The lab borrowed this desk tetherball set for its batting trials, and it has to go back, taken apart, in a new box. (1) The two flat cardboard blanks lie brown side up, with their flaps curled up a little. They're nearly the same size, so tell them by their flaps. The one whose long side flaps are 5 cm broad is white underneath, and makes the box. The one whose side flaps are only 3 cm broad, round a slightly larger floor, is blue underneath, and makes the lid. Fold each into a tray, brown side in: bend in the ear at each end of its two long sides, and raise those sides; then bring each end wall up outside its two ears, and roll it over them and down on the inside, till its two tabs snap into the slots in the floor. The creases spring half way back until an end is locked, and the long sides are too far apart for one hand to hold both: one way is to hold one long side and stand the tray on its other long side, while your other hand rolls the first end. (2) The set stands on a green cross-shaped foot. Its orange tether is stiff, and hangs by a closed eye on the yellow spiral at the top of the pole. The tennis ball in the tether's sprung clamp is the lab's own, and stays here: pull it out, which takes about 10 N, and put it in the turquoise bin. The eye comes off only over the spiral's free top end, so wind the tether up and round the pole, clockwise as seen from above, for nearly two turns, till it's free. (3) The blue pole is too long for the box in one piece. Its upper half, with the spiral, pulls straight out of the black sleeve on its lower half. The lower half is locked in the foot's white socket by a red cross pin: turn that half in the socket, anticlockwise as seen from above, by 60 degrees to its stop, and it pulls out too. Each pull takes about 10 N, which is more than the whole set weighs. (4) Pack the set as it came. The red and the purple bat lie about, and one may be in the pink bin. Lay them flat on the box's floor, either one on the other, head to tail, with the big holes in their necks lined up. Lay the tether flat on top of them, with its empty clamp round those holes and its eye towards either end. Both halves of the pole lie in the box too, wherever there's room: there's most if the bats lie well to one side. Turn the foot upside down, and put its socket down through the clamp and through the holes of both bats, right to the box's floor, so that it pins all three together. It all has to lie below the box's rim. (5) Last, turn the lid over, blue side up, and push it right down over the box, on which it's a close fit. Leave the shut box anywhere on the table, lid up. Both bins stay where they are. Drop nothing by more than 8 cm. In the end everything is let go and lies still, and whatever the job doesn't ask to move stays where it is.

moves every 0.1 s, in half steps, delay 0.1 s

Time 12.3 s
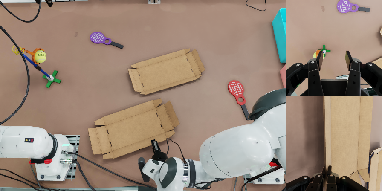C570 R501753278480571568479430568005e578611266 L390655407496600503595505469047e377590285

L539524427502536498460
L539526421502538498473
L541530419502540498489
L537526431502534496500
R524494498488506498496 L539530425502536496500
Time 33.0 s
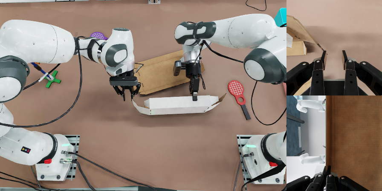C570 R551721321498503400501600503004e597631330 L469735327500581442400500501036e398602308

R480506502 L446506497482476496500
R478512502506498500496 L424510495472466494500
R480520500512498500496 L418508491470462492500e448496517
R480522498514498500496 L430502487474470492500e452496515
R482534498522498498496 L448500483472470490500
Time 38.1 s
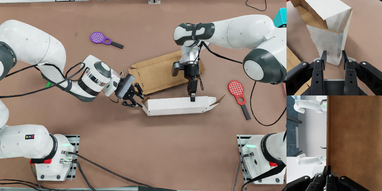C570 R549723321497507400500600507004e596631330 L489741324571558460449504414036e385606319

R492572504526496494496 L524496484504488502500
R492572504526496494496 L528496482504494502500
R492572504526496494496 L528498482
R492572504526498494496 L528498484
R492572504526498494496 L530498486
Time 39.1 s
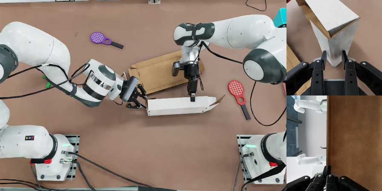C570 R549723321497507400500600507004e596631330 L494741322572560467455505411036e388606318

R492572504526498494496 L526498490e502516518
R492572504526498494496 L524498490
R492572504526498494496 L522498492
R492572504526498494496 L520496492
R492572504526498494496 L520496492
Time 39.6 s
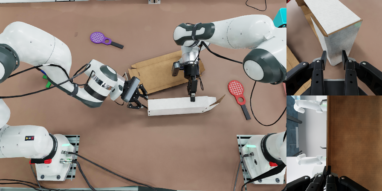C570 R549723321497507400500600507004e596631330 L495741322572561467455505411036e388607319

R492572504526498494496 L520496492
R492572504526498494496 L520496492498510498500
R492572504526498494496 L522496490498520498500
R492572504526498494496 L524496488496530500500
R492572504526498494496 L524496488494534500500
R492572504526498494496 L526496488494536500500
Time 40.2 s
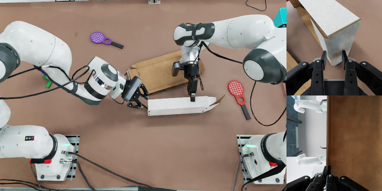C570 R549723321497507400500600507004e596631330 L495741322569562461447506416036e388607320

R492572504526498494496 L526496488494536500500
R492572504526498494496 L526496486494534502500
R492572504526498494496 L524496486494534502500
R492572504526498494496 L524498486494536502500
R492572504526498494496 L524498486494536502500
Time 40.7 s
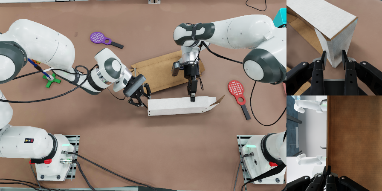C570 R549723321497507400500600507004e596631330 L496741322559562447430506429036e391610322

R492572504526498494496 L524498486494536504500
R492572504526498494496 L524498486494536504500
R492572504526498494496 L524498486494536504500
R492572504526498494496 L524498486496536504500
R492572504526498494496 L524498486496534506500
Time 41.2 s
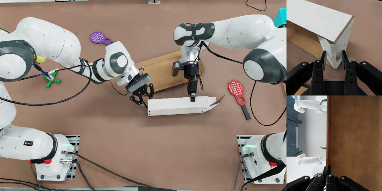C570 R549723321497507400500600507004e596631330 L497741321545562436416505446036e395613324

R492572504526498494496 L524498486496534506500
R492572504526498494496 L524498486496534506500
R492572504526498494496 L524498486496536506500
R492572504526498494496 L524500486496536506500
R492572504526498494496 L524500486496534506500
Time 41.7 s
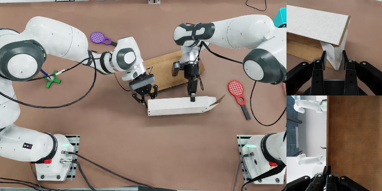C570 R549723321497507400500600507004e596631330 L498741320529562428406504466036e400618327

R492572504526498494496 L522500486496534508500
R492572504526498496496 L522500486496534508500
R492572504526498496496 L524500486498534508500
R492572504526498494496 L524500488498534508500
R492572504526498494496 L522500490498524508500
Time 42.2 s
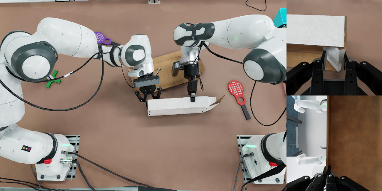C570 R549723321497507400500600507004e596631330 L498741318512562422401503487036e405624329

R492572504526498494496 L522502492498512506500
R492572504526498494496 L522502494500504506500
R492572504526498496496 L522502496
R492572504526498496496 L522502496
R492572504526498494496 L522502496
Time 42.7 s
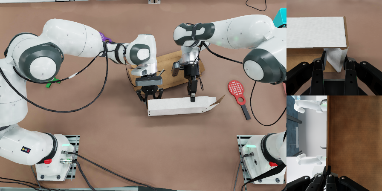C570 R549723321497507400500600507004e596631330 L498741318505561421400502495036e408627330

R492572504526498494496 L522502496
R492572504526498496496 L522502496
R492572504526498496496 L510502496502502504464
R492572504526498496496 L496500496502502504464
R494560504520498496496 L486500498502500504466
R492550504512498496496 L490502498504498500484
R492550502512496496496 L494500498506498500490
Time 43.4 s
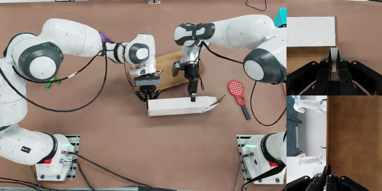C570 R549723321497507400500600507004e596631330 L495741318503560420400500496010e408627330

R492540502506496498496 L494500498506498500490
R494532502502496498496 L494500498506498500490
R494526500498496498496 L494500498
R494526500 L494500498
R494520500496496498496 L494500500
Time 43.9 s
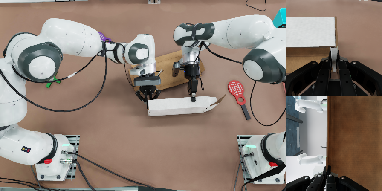C570 R550723321498506400500600506004e596632330 L495741318504560420400500496010e407627330

R494514500494498498496 L494500500
R494506500490498500496 L494500500
R496502498490498500496 L494500498
R496502496492498498496 L494498498
R494502496494498498496 L494498498
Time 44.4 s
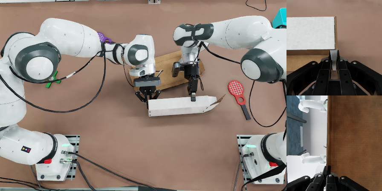C570 R550723321498502400499600502004e596635332 L496741318505562422400501495010e407625329

R494504496 L494498498
R494504496 L494498498
R494504496 L494498498
R494504494 L494498498
R494504494 L494498498
R494504494 L494498498
R494504494 L494498500
R494504494 L494498498
R494504496 L494498500
R496504496 L494498500
R496504496 L494500500
R496504496 L496500500
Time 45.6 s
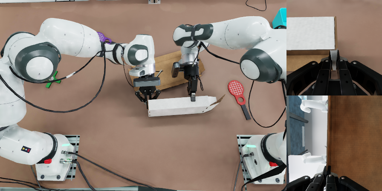C570 R549723321498500400499600501004e596636332 L495741317504562422400500495010e407625329

R498504496
R498504498
R498504498
R500502500500498498540
R502500500500500500540
R502500500500500500540
R502496500500498500528 L506502504
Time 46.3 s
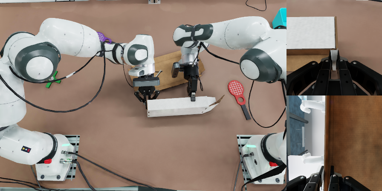C570 R549724321497501400498600501023e596636332 L494740317503561421400499495010e407625329

R500490498500498498515 L488494486
R498488496 L466484468
R498488496 L445476453514498498490
R498488496 L435470447524496496490
R500488498 L453474461524496494490
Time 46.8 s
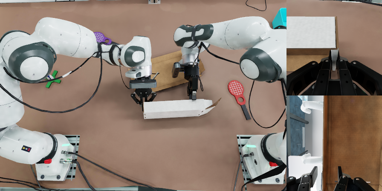C570 R549725321497500400498600500045e597637333 L488739313501562421400497496010e404620326

R502490498 L454478469536496495490
R502490498 L460484479546496495490
R530482498512506490500 L460486481554494495490
R556476497522514482500 L456484479558494497490
R582470495530522476500 L456484481560494499490
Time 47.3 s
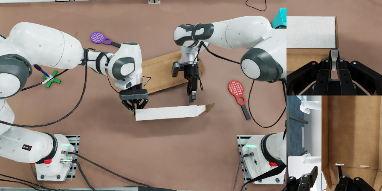C570 R550723322496502400500600502045e598634331 L479737307502577437400497493010e398603309

R596464491536528473500 L458484485562492501490
R596462485540530473500 L466488490562492501490
R592466477540530473500 L476490490562492501490
R578472471540530473500 L484490490562490501490
R566480467538528473500 L490492490562492501490
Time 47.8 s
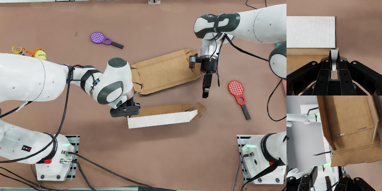C570 R564717324483525405519596522045e608613320 L469737304501594467401497487010e394592284

R551488465538528473500 L492496494564492503490
R541494463538528473500 L494498496562494503490
R529500462538526471500 L500500494560494503490
R523502460540526471500 L504502492560496503490
R515502464534522476500 L512502496550498501490
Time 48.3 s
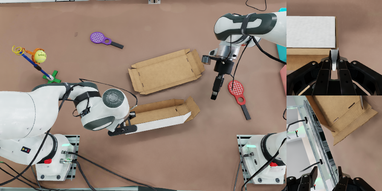C570 R571715321474550417540584537045e620596301 L463739301494600503402495479010e391590266

R510502468530518480500 L518500498540498499490
R508502474524516484500 L524500500534500496490
R508506480522516484500 L528500498530502496490
R504508480522514484500 L530500494530502496490e522508486
R500510480522514484500 L532500492528502498490e524510478
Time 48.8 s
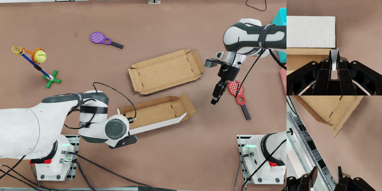C570 R571715316472565430554571544045e629589285 L459743300488596527404496474010e393591259

R498508480522512484500 L534500490528502498490
R498506480522512484500 L538498491528502498490
R490508476528518480500 L540500491538502501490
R484510472534522478500 L542504489550500503490
R479512464538524475500 L548498489540502501490
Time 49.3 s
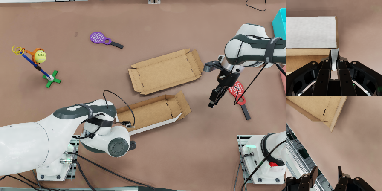C570 R569717314473576441566559547045e634588275 L454747299482589541405495469010e398593252

R475512460540526475500 L556494491528506496490
R473512460540526475500 L562498493516508492490
R475512462540526475500 L564506487504506490490
R474514466540526475500 L566516477498504488490
R472514468540526475500 L570524473494506486490
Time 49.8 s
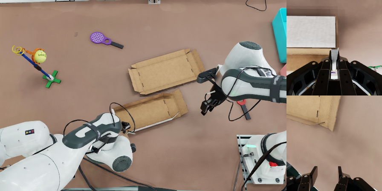C570 R562720306481592465582535545045e641588261 L452749301477579556405496468010e404600237

R474514472536526477500 L572516471494506486490
R476510478532522478500 L572508471494508486490
R480508484528518482500 L572500471496508488490
R488504494520512490500 L572496469496508488490
R490502498516510492500 L570496467494508488490
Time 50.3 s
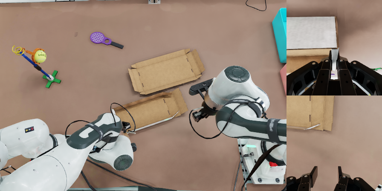C570 R556723300492599486592512538045e641589253 L452752302477580556406496467010e407602236

R492502500514510492500 L570496467494508488490
R492502500514510492500 L570496467494508488490
R488502498514510492500 L564498473496508488490
R486502500514510492500 L544498483498508492490
R486502504514508492500 L520498494
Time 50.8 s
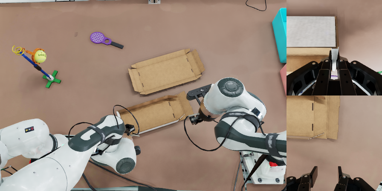C570 R555724297497600495594504533045e640589251 L459751298482582555405500469010e407603235

R486500508510506494500 L504500502
R488498510506504498500
R490498512
R492498512
R492498512
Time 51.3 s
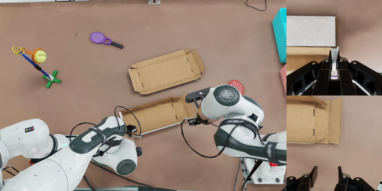C570 R554724296500600499595500530045e639589250 L461752298484582555404501471010e407603234

R492498512
R492498508 L496498500
R494500504 L496498500
R494502500 L496500500
R496504498 L496500498
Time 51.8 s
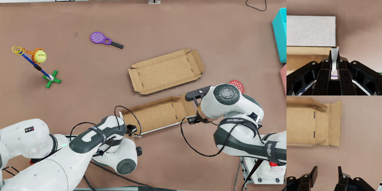C570 R553724298499600501595501530045e639589250 L461751298484582555404501471010e407603234

R498506498 L496500496
R498504498 L496500496
L498500496
hold
hold
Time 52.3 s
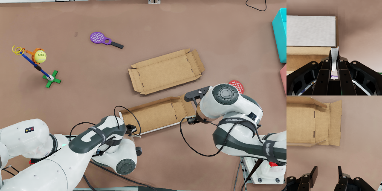C570 R553724298500600500595500530045e638589251 L461751298484582556404501471010e407603234

hold
hold
hold
R502500502500500500460 L498500498498498500514
R502500502500500500460 L498500498498498500510
R502500502500500500460 L498500498498498500510
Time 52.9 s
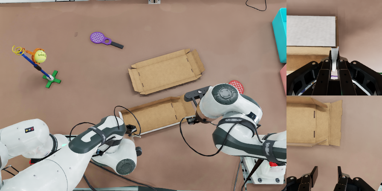C570 R553724298500600500595500530035e638589251 L461751298484582555404501471015e407603234

R500500500500500500473
R500500500500500500488
hold
hold
hold
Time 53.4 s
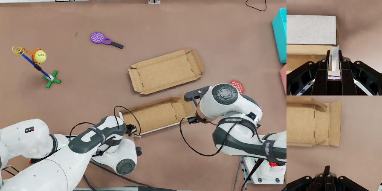C570 R553724298500600500595500530000e638589251 L461751298484582555404501471019e407603234

hold
hold
hold
hold
hold
L500504502488500498500
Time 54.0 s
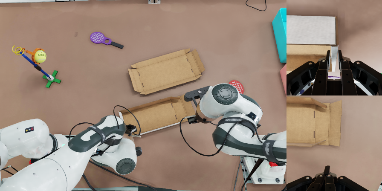C570 R553724298500600500595500530000e638589251 L461751297484582554405501470019e407602236

L500508502474502494500
L500512500462502489500
L498514500454500485500
L498514494448500485500
L498514490448500483500
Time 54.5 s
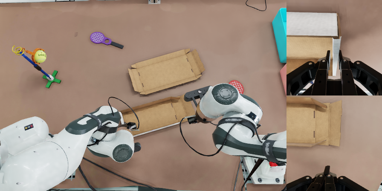C570 R553724298500600500595500530000e638589251 L461753300487590542405500470019e408599245

L502512484456500485500
L504508484464502485500
L506506484472502488500
L508508484476504490500
L506510488478504492500
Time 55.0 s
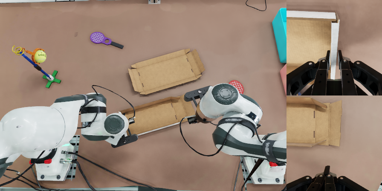C570 R553724298500600500595500530000e638589251 L460755299494598516405500469019e406594264

L506510492480504492500
L504510494480504492500
L504508496480504492500
L504504496486504494500
L508502498494504494500
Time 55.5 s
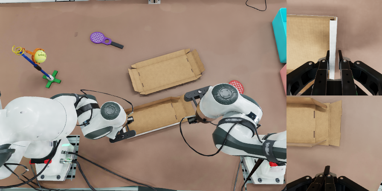C570 R553724298500600500595500530000e638589251 L460757298498600502405499469019e406594270

L510500496
L510500492
L508502492
L508502492
L506502496
